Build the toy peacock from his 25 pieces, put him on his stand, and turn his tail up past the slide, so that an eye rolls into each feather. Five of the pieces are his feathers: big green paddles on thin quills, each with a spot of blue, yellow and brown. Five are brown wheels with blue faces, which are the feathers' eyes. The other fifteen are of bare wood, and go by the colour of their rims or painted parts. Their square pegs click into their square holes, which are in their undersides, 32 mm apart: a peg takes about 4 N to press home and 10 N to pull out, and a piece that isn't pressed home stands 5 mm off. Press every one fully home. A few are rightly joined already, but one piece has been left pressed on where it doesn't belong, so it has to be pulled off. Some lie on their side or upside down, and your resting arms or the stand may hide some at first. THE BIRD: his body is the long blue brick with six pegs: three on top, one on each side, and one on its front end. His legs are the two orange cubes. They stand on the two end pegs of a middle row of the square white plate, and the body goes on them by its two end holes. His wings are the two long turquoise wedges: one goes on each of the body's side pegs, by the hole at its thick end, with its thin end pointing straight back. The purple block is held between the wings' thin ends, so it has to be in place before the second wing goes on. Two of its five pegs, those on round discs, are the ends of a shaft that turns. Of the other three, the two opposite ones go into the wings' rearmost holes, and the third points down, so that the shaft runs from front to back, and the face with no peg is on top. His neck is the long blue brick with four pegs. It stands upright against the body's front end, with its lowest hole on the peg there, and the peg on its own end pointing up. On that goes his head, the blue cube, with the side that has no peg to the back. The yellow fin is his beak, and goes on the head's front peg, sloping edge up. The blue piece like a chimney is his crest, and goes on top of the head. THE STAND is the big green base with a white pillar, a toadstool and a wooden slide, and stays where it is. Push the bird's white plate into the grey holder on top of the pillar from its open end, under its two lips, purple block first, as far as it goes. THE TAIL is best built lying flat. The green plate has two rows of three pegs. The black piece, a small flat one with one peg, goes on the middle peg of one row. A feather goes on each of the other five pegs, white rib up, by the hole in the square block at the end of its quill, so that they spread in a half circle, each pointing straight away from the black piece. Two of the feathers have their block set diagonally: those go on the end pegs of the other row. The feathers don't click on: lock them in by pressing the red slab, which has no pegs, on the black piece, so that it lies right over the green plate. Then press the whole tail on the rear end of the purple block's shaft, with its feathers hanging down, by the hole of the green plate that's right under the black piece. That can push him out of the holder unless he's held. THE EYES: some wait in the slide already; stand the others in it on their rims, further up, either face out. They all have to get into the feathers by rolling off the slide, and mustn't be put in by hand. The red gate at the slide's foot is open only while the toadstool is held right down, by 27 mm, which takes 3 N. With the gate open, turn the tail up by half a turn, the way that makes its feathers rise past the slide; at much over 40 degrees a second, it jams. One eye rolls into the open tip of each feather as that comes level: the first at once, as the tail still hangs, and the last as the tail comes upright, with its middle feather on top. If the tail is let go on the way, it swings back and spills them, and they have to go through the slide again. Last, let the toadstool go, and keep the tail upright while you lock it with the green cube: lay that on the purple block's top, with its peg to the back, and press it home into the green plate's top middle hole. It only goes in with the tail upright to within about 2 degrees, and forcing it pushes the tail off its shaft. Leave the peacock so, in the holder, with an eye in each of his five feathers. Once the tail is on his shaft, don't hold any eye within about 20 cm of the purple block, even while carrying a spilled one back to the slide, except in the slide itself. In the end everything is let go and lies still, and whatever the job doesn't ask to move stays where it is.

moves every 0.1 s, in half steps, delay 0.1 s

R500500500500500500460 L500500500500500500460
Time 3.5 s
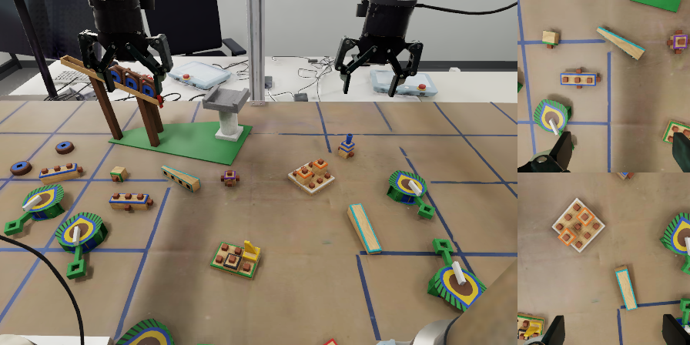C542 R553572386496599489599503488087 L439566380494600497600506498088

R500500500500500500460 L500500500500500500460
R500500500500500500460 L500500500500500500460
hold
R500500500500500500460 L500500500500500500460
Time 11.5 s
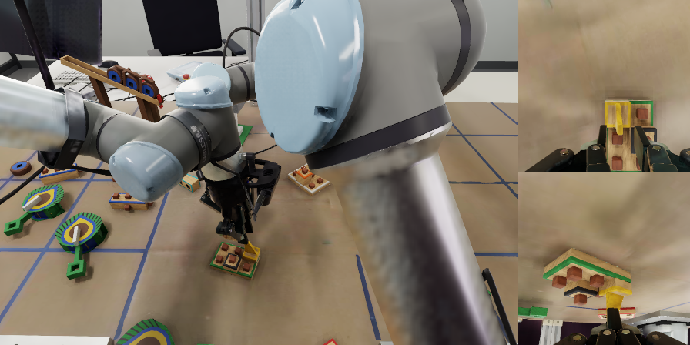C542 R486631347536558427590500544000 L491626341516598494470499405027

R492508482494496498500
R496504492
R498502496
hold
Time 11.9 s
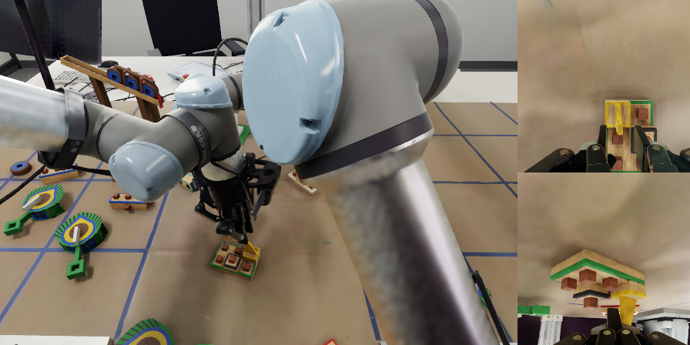C542 R484632345537556426589501545000 L491626341516598494470499405027

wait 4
R504502498
R504506494
R506510490
R506510488
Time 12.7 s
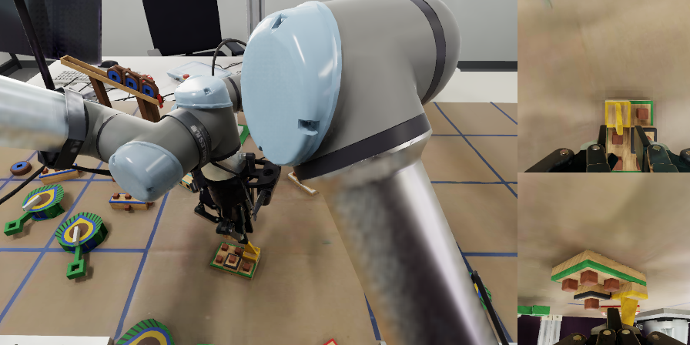C542 R485633344538555426589501546000 L491626341516598494470499405027

R506510488
R506510488
R506510488
R504508488
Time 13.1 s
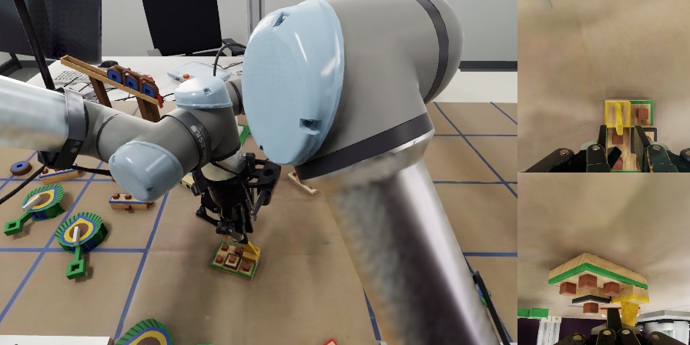C542 R485634343538555426589501546000 L491626341516598494470499405027

R504508488
R504506490
R502504492
R502504494
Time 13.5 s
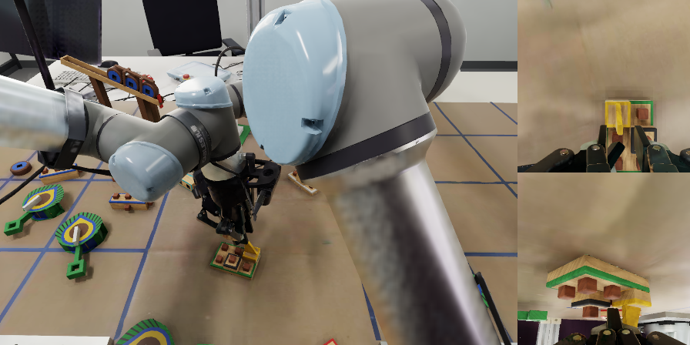C542 R486635342537555426589501546000 L491626341516598494470499405027

R502504494
R500506496
R500506496
R500506496
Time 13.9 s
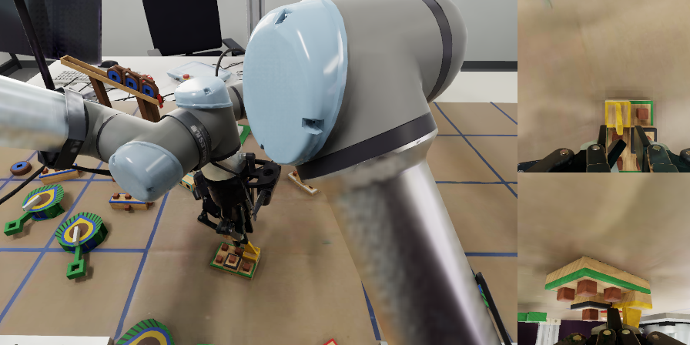C542 R486636342537556426589501546000 L491626341516598494470499405027

R500506496
R500506496
R500508498
R500508498
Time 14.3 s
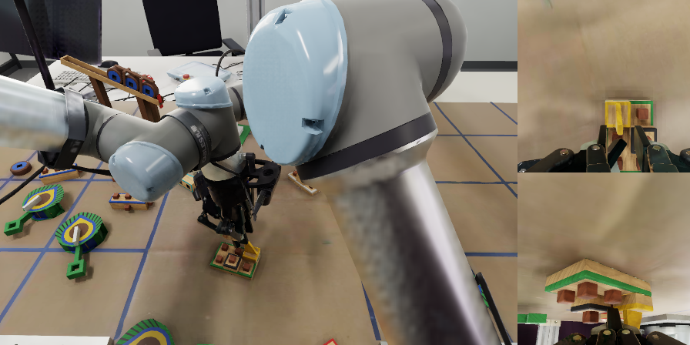C542 R486637341537556426589501546000 L491626341516598494470499405027

R500510498
R500510498
R500508498
R502506498
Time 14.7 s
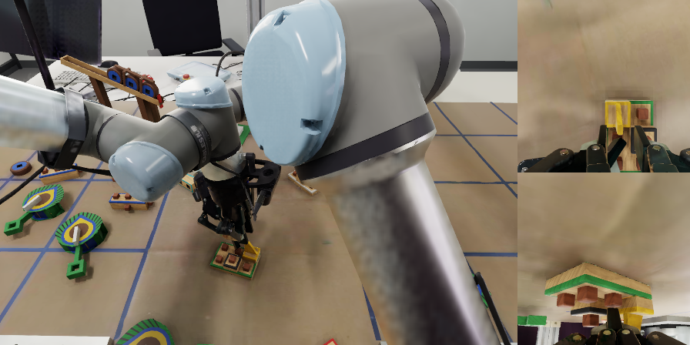C542 R486638341537556426589501546000 L491626341516598494470499405027

R502504498
R502504498
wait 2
L502510500
R500504498 L502520500
R500504498 L504532498
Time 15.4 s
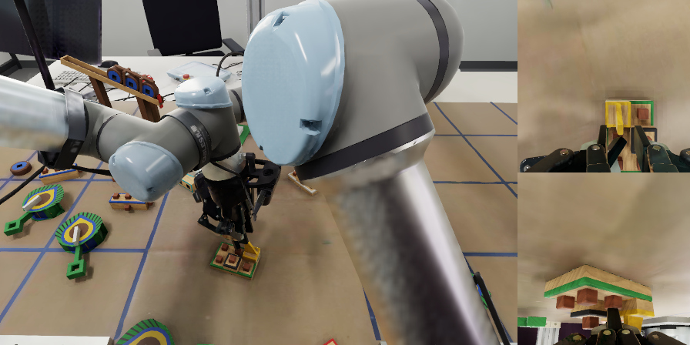C542 R486638341537556426589501546000 L491626341517598495470500405027

R500504498 L506540496
R500504498 L506542496500500502500
R500504498 L506542496
R500504498 L504534496
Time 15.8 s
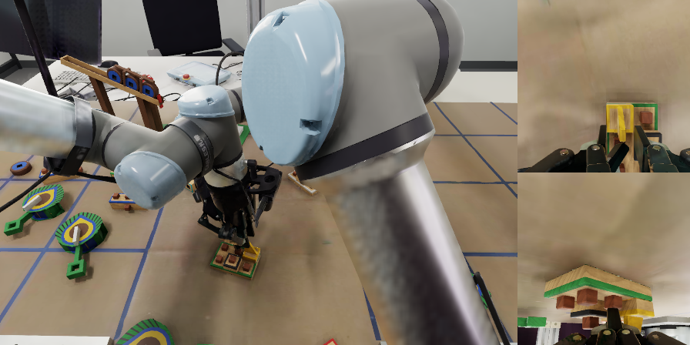C542 R486638341537556426589501546000 L492631341516598495470500405027

R500504498 L504532496
R500504498 L504530496
R500504498 L502526496
R500504498 L502522496
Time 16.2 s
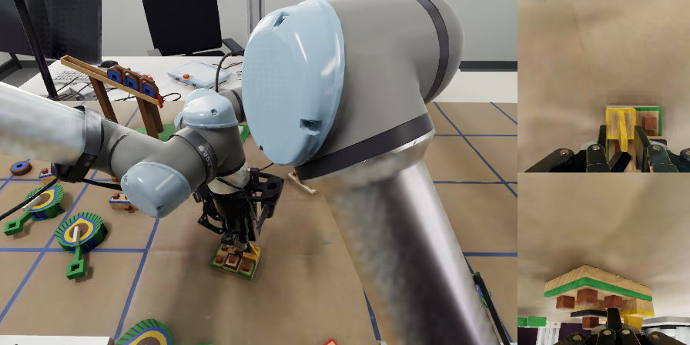C542 R486638341537556426589501546000 L492634341516599495470500405027

R500504498 L500516496498500502473
R500504498 L500510498498500502473
R500504498 L500506498498500502473
R500504498 L500504498
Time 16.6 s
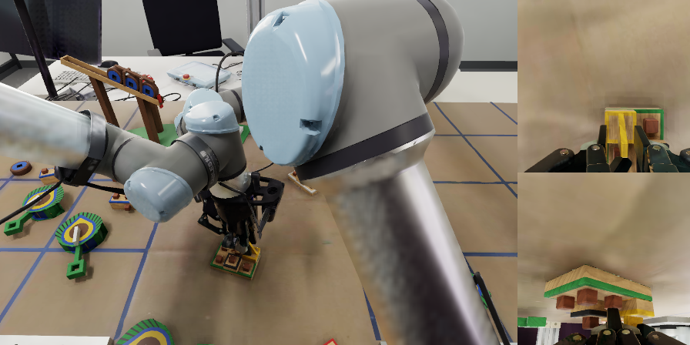C542 R486638341537556426589501546000 L492636340515599494470499405013

R500504498 L500502498500500500481
R500504498 L500500500500500500494
R500504498 L500500500500500500494
R500504498 L500500500500500500494
R500504498
R500504498
R500504498
R500504498
R500504498 L500496500
R500504498 L500494500
R500504498 L500490500
R500504498 L500488500
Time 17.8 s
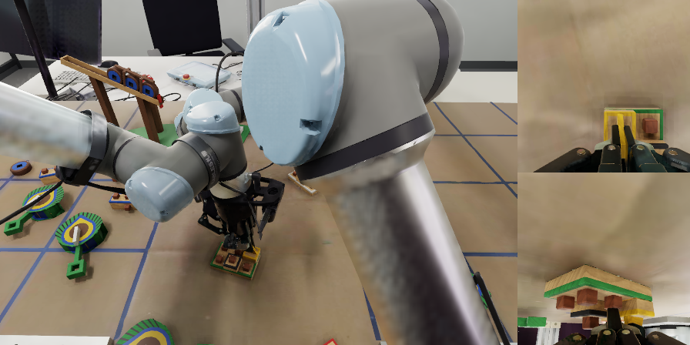C542 R486638341537556426589501545000 L492636340515599494470499405006

R500504500 L500484500
R500500500 L500500500
L500500500
hold
